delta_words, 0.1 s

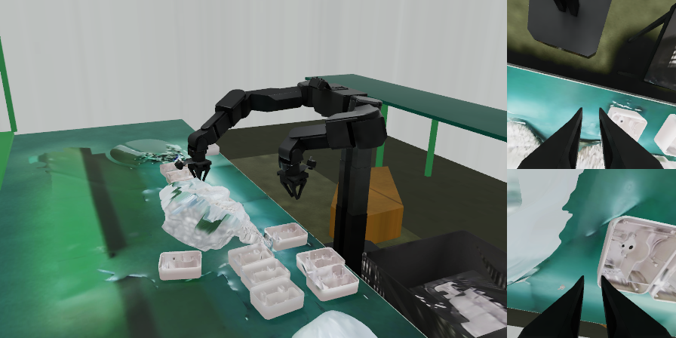R -222 701 1776, 2 100 -2, -62 2 79, 26. L 149 655 1521, 14 99 10, 59 0 -81, 25. Camera 765, 0 34 94, 100 0 0

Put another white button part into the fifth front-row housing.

R right 6 down 2 away 3 tipaway 1 ccw 9 tipleft 1 open 1 L open 1
